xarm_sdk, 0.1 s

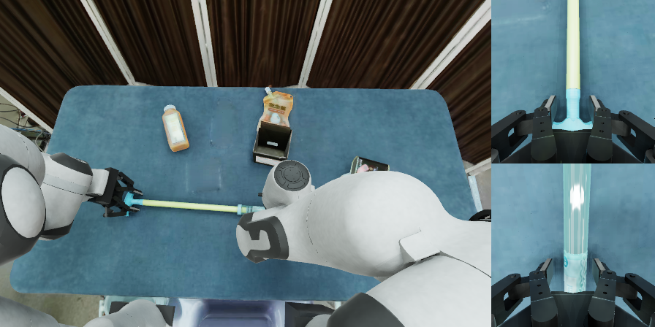R 342 -90 27, 0 4 -100, -100 -1 0, 48. L 342 332 21, -1 -49 -87, -100 1 0, 40. Camera 154 -31 871, 37 3 -93, 7 -100 -1
right.set_servo_cartesian([341.6, -90.3, 27.2, -179.8, 2.2, -89.7])
right.set_gripper_position(483)
left.set_servo_cartesian([341.9, 332.1, 21.0, 179.9, -29.4, -90.5])
left.set_gripper_position(402)

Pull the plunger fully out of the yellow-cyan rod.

right.set_servo_cartesian([341.3, -92.4, 56.0, -179.9, 2.1, -90.3])
right.set_gripper_position(478)
left.set_servo_cartesian([341.4, 327.1, 47.7, 180.0, -29.8, -90.5])
left.set_gripper_position(401)
